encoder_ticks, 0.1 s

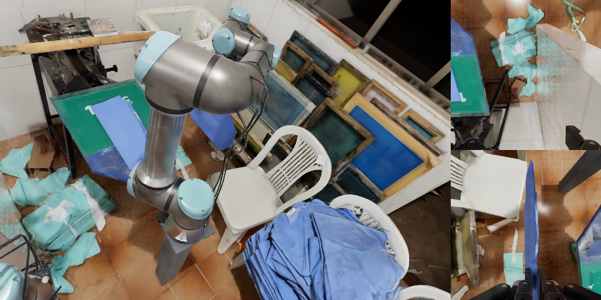R joints 36 -84 99 -105 -90 -56, 416 -590 239, 0 0 -100, -4 100 0, 9. L joints 43 -125 110 -94 -69 -45, 377 180 422, 46 3 -89, -3 100 2, 87. Camera -252 43 937, 40 -51 -76, -53 -80 26
2462,1089,3177,855,1025,1416,9,2538,623,3304,981,1258,1541,87

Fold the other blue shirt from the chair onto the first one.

2572,1132,3091,898,1025,1485,0,2538,623,3304,981,1258,1541,87
